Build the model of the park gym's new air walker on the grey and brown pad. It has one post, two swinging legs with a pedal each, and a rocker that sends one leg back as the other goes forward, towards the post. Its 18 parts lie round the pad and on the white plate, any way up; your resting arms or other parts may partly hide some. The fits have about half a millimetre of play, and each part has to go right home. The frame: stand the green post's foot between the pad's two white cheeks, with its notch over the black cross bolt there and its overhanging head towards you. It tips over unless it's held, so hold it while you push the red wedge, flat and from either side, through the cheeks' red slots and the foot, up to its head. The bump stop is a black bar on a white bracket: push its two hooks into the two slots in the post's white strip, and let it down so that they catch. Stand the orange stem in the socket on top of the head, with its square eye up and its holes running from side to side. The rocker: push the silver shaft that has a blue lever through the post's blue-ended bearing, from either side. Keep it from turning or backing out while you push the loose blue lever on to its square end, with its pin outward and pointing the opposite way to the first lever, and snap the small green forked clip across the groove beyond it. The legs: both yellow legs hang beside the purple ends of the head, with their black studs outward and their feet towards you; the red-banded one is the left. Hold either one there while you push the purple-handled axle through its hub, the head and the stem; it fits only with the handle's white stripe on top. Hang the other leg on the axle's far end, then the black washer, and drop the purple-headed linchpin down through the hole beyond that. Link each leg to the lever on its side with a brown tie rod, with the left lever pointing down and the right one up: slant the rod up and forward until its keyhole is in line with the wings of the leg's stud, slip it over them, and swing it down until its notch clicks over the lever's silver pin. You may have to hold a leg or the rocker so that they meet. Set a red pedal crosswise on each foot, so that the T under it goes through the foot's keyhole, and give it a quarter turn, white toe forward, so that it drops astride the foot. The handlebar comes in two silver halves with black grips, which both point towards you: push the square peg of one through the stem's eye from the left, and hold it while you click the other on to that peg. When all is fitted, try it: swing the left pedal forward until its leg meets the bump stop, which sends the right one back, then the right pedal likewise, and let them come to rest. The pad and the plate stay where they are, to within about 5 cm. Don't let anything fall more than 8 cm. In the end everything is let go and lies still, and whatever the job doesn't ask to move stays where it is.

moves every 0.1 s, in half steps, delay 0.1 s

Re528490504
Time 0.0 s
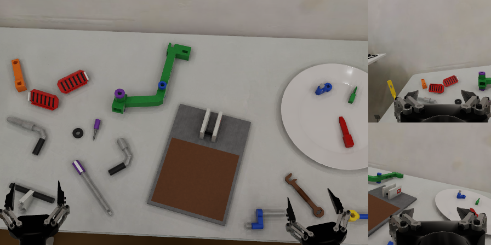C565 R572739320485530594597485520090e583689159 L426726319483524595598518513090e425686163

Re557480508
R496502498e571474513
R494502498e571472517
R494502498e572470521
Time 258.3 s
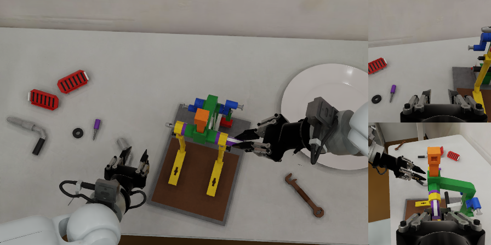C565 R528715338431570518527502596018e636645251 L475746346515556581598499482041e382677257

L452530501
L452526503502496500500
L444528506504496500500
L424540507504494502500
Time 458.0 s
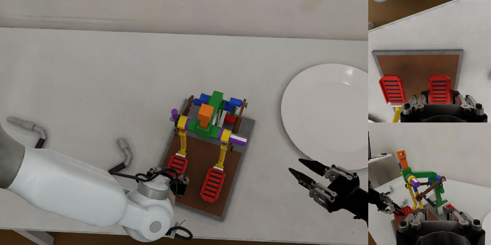C565 R560718328431536563571517568034e643632215 L499757335516585550405500531042e419639307

R436526504496500496500 L500502500500500500521
R428532501494500496500 L502498502500500500506
R430530501
R428530501496500498500
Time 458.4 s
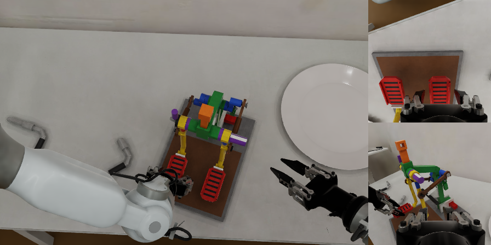C565 R550724330434540563573517566034e643638220 L499757335516585550405500531063e419639307

R428534503494500496500
R422530501494500498500
R448518499
R446518498498500498500
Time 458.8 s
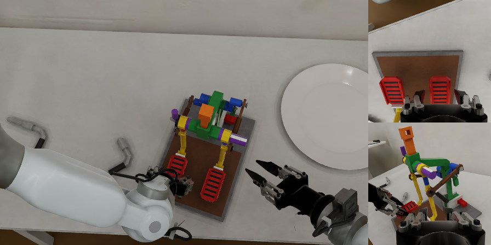C565 R538730331436544563574517565034e641647227 L499757335516585550405500531063e419639307

R442530502498502494500
R420530497496500498500
R446520496
R446518500496498498500 L497488492
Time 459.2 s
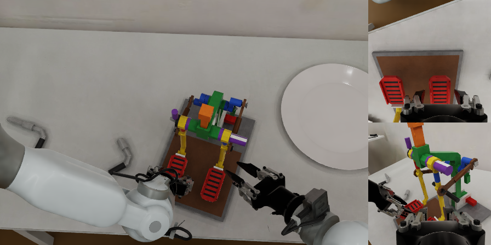C565 R528735332438547563576516563034e638655233 L499757335516585550405500531063e419639307

R442526506496502494500 L495474486
R432518506 L495472482
R440514506500500500505 L491466479498496496500
R454518509498500498505 L486458473494492494500
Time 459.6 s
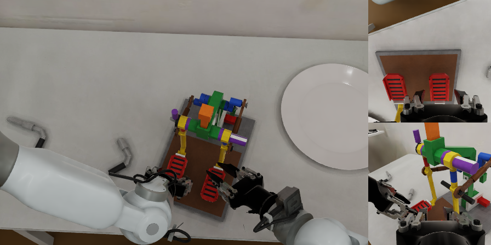C565 R518739333440550563577515562035e635662240 L498753333516585550405500531063e417636306

R468512504 L483464483487484487500
R486502501 L482474493483478481500
L474480502481474479500
L478480501478476477500
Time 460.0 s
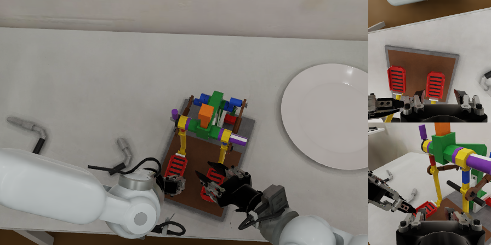C565 R513741334440550562577515562039e632666243 L494747330519588543402512518063e407633302

L478480503480474477500
L476480504480472477500
L476480502480474477500
L474480504480474477500
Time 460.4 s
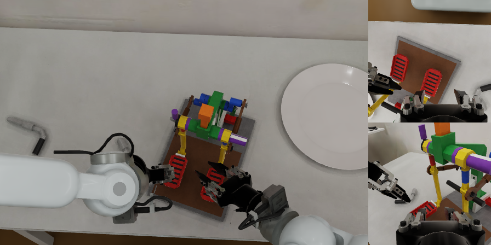C565 R513741334440551562577515562039e632666243 L489743330526591533404529496063e395633294

L474480504480474477500
L474480506481472479500
L474480506481472479500
L474480506482474477500
